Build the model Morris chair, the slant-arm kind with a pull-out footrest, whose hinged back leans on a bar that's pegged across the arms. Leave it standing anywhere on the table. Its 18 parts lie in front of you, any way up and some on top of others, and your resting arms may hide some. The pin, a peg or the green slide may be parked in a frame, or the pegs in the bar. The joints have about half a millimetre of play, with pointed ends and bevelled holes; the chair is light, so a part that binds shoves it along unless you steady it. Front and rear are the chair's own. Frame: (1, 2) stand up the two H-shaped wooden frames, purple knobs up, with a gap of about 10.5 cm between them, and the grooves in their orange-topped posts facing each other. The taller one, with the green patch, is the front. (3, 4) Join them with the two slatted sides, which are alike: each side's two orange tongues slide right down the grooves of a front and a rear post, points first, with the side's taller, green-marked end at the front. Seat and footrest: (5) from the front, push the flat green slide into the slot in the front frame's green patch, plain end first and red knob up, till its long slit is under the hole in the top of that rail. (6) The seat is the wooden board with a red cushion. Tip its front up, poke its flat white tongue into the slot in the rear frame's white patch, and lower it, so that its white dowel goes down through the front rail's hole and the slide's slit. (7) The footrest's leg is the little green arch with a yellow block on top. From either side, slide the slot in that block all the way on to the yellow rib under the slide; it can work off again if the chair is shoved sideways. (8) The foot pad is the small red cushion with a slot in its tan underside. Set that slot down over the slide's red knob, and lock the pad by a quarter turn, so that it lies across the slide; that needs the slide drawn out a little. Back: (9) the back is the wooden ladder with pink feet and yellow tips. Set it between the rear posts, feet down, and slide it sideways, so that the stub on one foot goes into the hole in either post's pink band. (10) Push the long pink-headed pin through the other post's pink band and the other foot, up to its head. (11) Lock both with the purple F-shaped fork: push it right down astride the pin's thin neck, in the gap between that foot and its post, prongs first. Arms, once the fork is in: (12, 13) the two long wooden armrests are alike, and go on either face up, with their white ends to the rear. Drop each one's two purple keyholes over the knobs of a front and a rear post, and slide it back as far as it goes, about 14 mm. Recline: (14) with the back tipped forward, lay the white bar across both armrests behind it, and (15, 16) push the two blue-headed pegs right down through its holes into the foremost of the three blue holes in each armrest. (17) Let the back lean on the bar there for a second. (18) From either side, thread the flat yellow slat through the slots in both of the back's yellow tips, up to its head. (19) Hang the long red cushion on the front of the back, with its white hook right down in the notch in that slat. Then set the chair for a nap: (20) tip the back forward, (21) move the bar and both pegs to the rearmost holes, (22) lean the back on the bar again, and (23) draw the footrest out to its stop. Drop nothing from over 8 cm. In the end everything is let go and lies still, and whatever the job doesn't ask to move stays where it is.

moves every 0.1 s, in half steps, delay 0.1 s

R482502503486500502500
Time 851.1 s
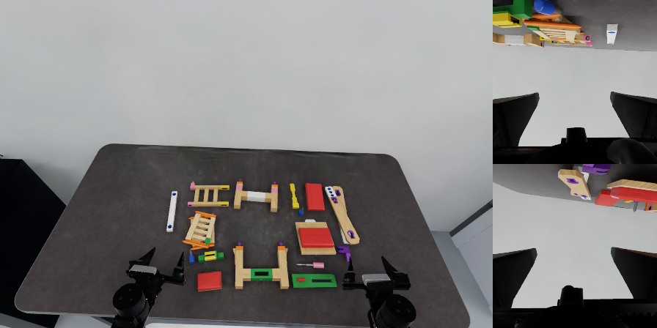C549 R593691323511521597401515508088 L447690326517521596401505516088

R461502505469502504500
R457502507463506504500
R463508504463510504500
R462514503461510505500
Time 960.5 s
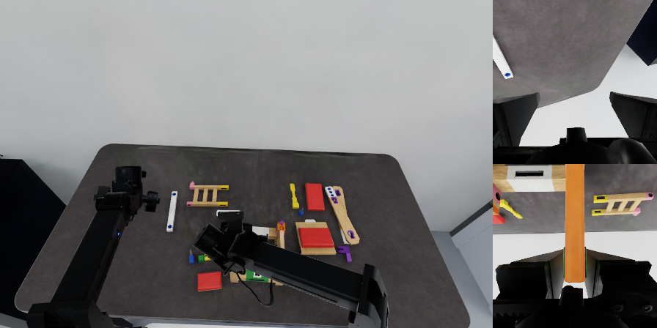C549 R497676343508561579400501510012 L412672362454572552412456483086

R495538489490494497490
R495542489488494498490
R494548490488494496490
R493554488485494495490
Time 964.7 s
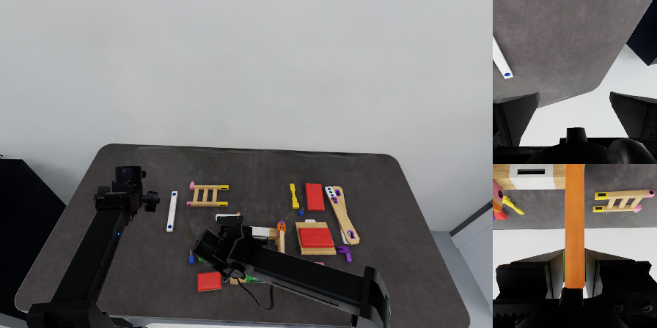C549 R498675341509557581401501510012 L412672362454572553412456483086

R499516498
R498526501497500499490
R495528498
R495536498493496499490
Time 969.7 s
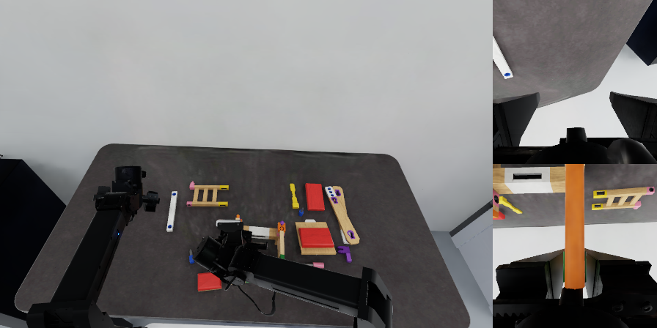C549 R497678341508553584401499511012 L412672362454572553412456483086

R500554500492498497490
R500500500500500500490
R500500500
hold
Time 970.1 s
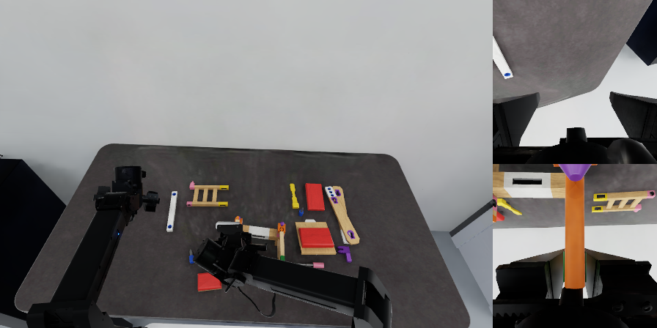C549 R497680341509553585401500510012 L412672362454572553412456483086

hold
hold
hold
R502494499499500498490
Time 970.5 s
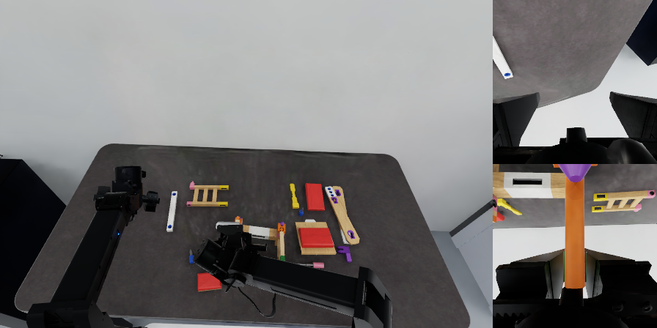C549 R497680341509552585401500510012 L412672362454572553412456483086

R504488498
R503486497500500496490
R503486497
R504482498
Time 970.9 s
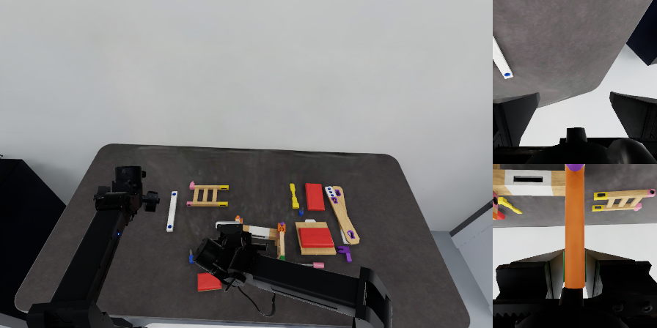C549 R497679341509553585401500510012 L412672362454572553412456483086

R504486500
R504484500
R502482499503500497490
R502486499
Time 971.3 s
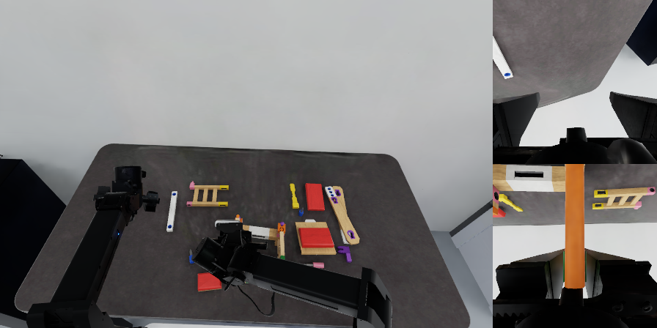C549 R497677341509552585401501510012 L412672362454572553412456483086

R504484500
R503480501502500495490
R502484499
R502490499
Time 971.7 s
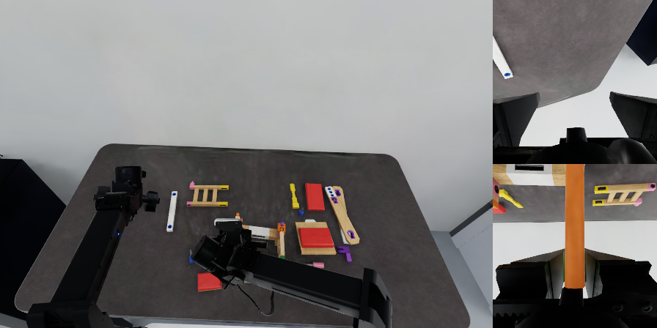C549 R497674341510551585401501511012 L412672362454572553412456483086

R500498500500500500490
hold
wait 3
R500500504500502500490
R502502510500506500490
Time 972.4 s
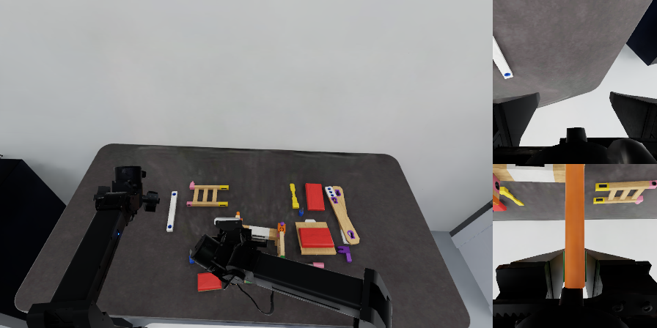C549 R497674341510551585401502511012 L412672362454572553412456483086

R500502511
R502504510500506500490
R500502511501506502490
R498502512501508502490
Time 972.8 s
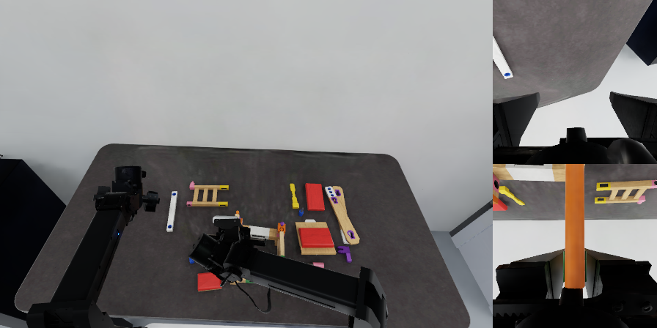C549 R497674342512551585401503513012 L412672362454572553412456483086

R498502512501506502490
R498504512501506502490
R497500508
R497500503
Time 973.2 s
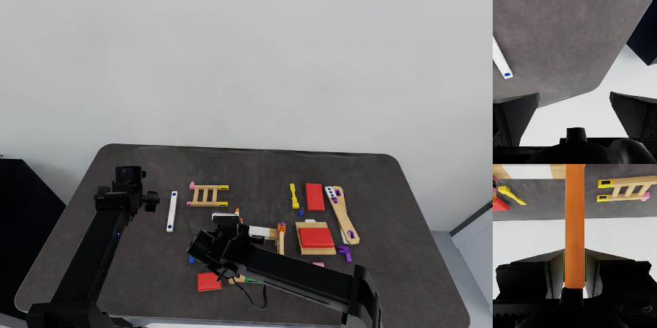C549 R496674344515551585401502516012 L412672362454572553412456483086

hold
hold
hold
hold
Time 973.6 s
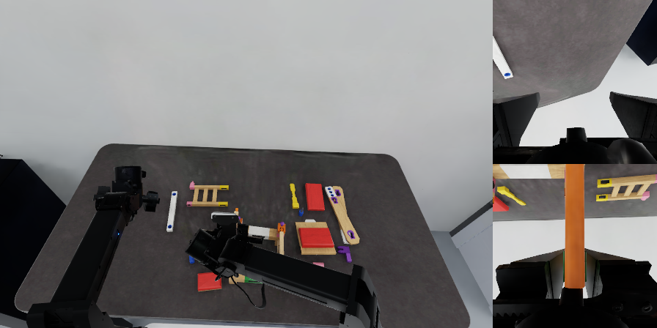C549 R496674344515551585401502516012 L412672362454572553412456483086

R502494499
R504488498501500497490
R503490497
R503488497504500498490
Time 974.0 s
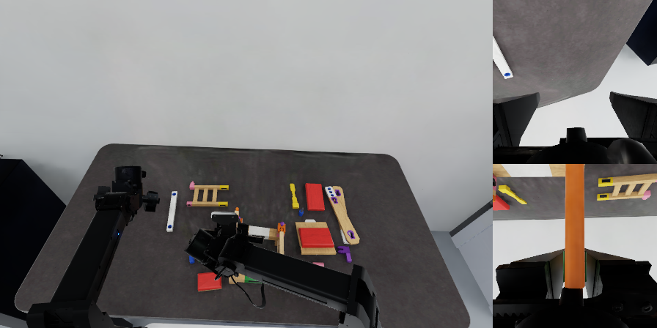C549 R496673344516551585401502517012 L412672362454572553412456483086

R501484497
R502484499
R501482497
R502482495504498498490
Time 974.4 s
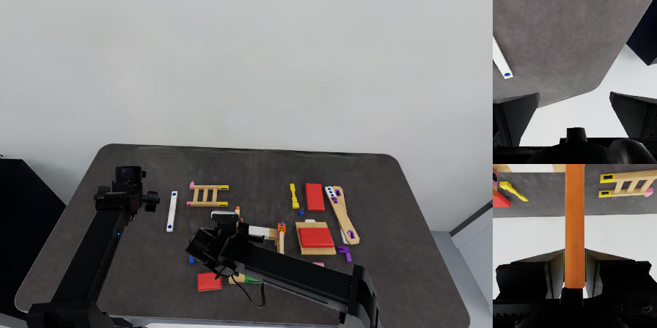C549 R497671344516549585402503517012 L412672362454572553412456483086

R500484496
R500488494503496501490
R500490489503494501490
R498490486503492501490
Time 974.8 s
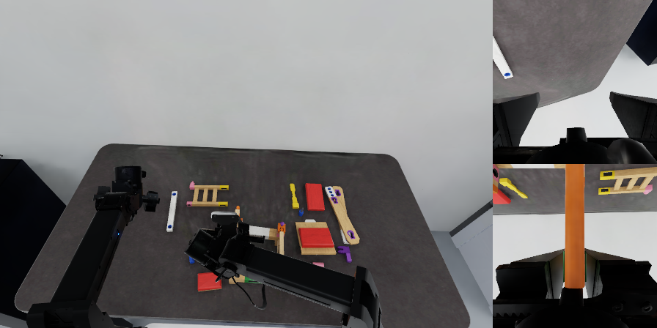C549 R497670343515548586401503516012 L412672362454572553412456483086

R498492484503492501490
R498492490
R498498494
R500506496
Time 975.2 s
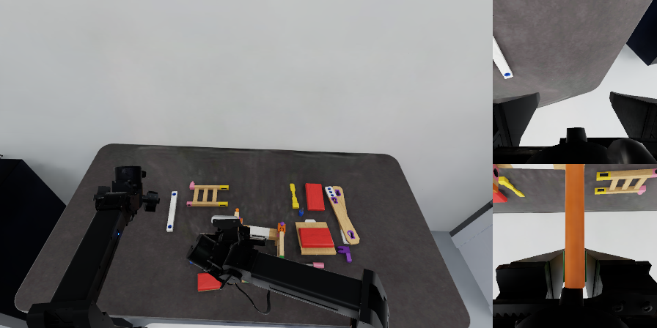C549 R497669341512547587401502513012 L412672362454572553412456483086

R501510497
R500508500
R501504502
R501506502
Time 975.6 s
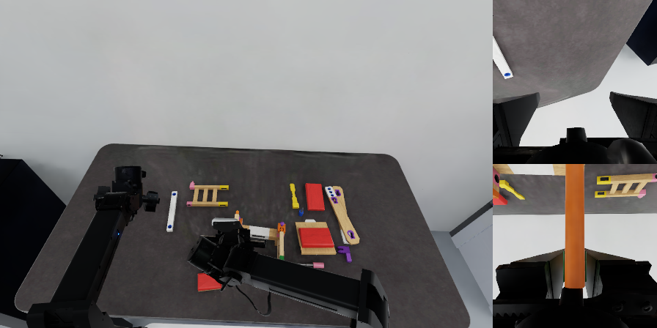C549 R497672341512547587401502512012 L412672362454572553412456483086

R498508501
R497506499
R497508499
R500512500
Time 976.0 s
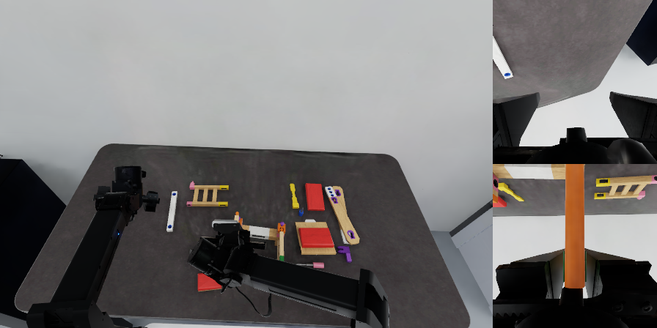C549 R497674341512547587401502512012 L412672362454572553412456483086

R500510500
hold
R497498499
hold
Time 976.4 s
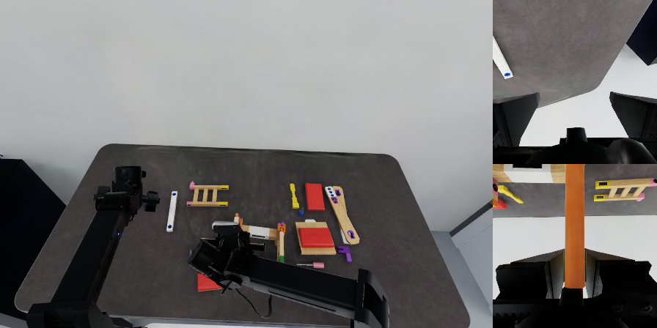C549 R496675340511547587401502512012 L412672362454572553412456483086

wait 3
R502498504
R504500509500504500490
R503500512
R503500512500506500490
R501500513500508500490
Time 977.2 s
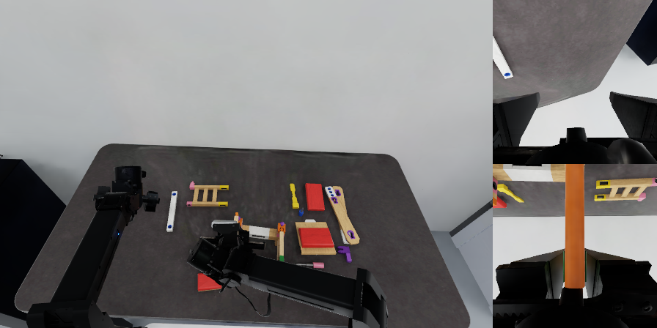C549 R496675341513547587401503513012 L412672362454572553412456483086

R503500512500508500490
R501500508
R500498504501502502490
hold
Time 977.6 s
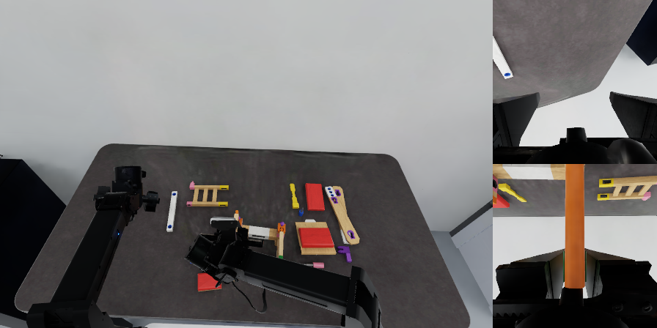C549 R496675343515548587401504516012 L412672362454572553412456483086

hold
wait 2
R500504504500500504490
R500510506494500507490
R502508506492500506490
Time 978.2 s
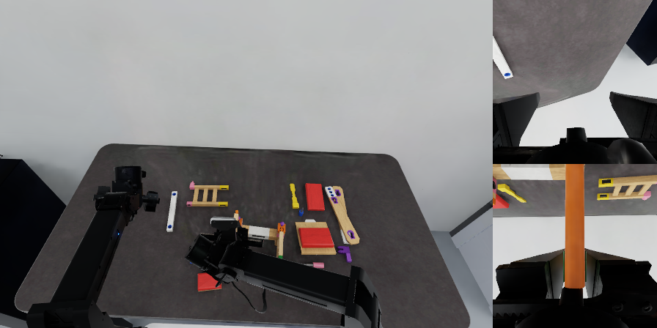C549 R496675343515548587401503516012 L412672362454572553412456483086

R502506506491500504490
R501506502492500501490
R502508499492500501490
R498514496494500502490
